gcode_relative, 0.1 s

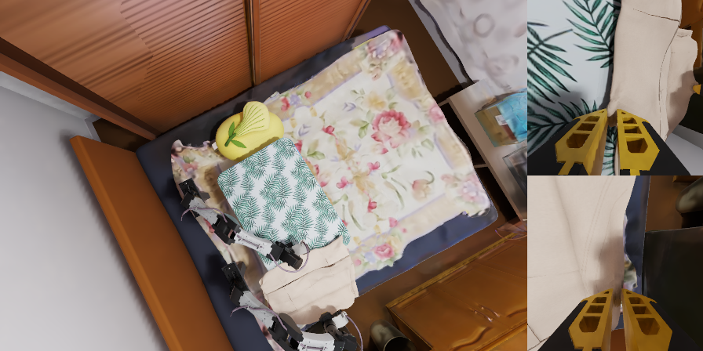R 337 -649 287, 6 -12 -99, -1 -99 11, 9. L 354 -278 314, 33 -50 -80, -9 -86 50, 9. Camera 354 103 1542, 4 6 -100, 88 -47 0

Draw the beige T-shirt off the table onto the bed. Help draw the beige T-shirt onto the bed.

T1 G91 G1 X1.9 Y-7.4 Z-12.6 A-0.7 B-0.5 C0.3 S0.0
T2 G91 G1 X-0.1 Y-9.0 Z0.5 A-1.7 B-0.7 C0.0 S0.0
